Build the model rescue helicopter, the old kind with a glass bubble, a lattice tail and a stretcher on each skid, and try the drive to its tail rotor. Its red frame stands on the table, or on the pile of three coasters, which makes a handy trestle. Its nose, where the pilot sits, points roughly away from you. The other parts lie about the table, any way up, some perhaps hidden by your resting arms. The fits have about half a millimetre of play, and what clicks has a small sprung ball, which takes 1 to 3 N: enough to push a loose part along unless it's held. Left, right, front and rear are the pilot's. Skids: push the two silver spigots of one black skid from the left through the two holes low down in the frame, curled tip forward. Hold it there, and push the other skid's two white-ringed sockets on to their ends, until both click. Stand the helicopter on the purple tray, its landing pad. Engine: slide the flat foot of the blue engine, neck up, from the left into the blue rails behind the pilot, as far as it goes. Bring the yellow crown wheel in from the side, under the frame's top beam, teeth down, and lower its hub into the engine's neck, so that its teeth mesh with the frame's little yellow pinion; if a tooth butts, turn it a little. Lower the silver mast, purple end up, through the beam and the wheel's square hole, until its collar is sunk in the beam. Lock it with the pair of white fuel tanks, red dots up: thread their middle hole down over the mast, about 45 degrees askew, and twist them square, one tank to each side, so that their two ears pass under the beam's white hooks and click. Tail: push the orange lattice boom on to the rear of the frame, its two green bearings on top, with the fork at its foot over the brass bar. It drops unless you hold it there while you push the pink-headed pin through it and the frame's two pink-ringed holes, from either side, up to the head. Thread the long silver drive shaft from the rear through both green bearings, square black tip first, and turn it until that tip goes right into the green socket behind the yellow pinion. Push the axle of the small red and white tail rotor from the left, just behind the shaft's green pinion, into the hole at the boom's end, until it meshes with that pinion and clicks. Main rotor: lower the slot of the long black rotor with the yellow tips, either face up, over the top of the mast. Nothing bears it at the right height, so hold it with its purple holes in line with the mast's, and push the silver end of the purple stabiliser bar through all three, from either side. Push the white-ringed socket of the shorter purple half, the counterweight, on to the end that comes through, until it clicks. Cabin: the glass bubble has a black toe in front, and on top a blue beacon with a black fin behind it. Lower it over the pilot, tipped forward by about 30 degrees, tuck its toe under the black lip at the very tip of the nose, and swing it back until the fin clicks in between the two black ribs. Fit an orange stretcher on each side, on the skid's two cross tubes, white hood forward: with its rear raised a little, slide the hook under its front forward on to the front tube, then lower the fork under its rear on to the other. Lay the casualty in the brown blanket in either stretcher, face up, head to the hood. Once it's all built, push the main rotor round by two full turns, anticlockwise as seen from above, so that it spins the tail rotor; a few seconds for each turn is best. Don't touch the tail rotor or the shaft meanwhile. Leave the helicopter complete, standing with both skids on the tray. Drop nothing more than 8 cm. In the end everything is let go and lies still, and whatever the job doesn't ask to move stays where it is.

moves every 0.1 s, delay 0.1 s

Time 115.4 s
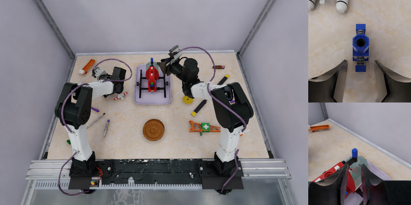C560 R499664407430495571571500570024 L414706392428550548556501583037

L500499499500500500464
L500499500500500500485
L500499499500500500485
L500499499500500500485
